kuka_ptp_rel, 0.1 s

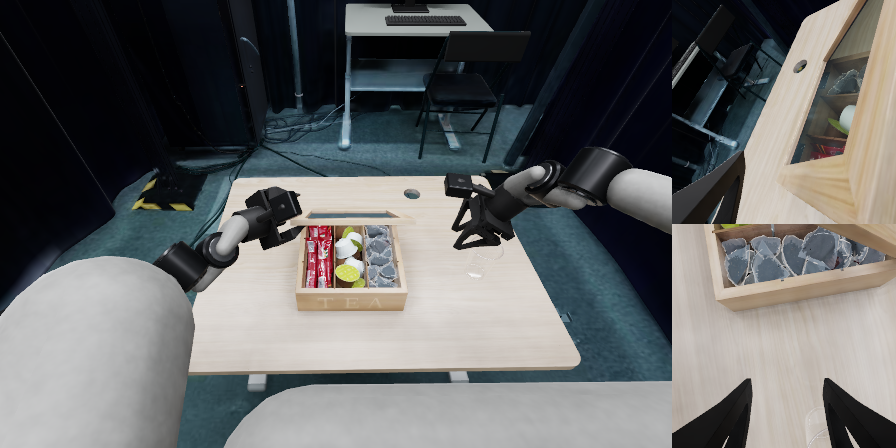R joints -28 62 -36 -113 10 29 -59, 496 -180 171, 8 48 -87, 98 -17 -1, 45. L joints 7 49 -9 -116 -6 -11 -29, 546 132 197, 64 -70 -31, -69 -35 -63, 56. Torso joints 584. Base. Camera 64 62 653, 70 0 -72, -1 -100 0

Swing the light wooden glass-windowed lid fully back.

R: PTP_REL {A1 0.02, A2 0.04, A3 0.00, A4 0.00, A5 0.00, A6 0.00, A7 0.06}
R: GRIP(46.5)
L: PTP_REL {A1 -1.95, A2 -1.59, A3 0.00, A4 0.11, A5 2.45, A6 3.63, A7 -1.30}
L: GRIP(59.8)
